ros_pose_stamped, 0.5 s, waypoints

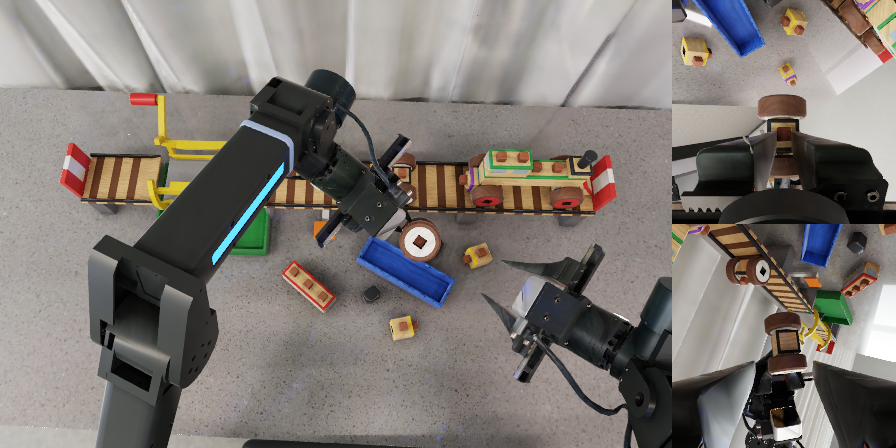R 279 -194 252, 60 64 -48, -80 51 -33, 45. L 367 -82 228, -35 -73 -59, 64 -64 42, 13. Camera 150 3 845, 33 1 -94, -1 -100 -1
right_pose: {position: {x: 0.2793, y: -0.1936, z: 0.2524}, orientation: {x: -0.485, y: 0.711, z: 0.109, w: 0.498}}
right_gripper: {position: 0.0454}
left_pose: {position: {x: 0.3668, y: -0.0818, z: 0.2284}, orientation: {x: 0.854, y: 0.255, z: -0.305, w: 0.336}}
left_gripper: {position: 0.0133}

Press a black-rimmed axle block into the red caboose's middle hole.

right_pose: {position: {x: 0.2876, y: -0.1828, z: 0.2688}, orientation: {x: -0.477, y: 0.675, z: 0.119, w: 0.551}}
right_gripper: {position: 0.0464}
left_pose: {position: {x: 0.3503, y: -0.1048, z: 0.2466}, orientation: {x: 0.801, y: 0.280, z: -0.372, w: 0.377}}
left_gripper: {position: 0.0000}
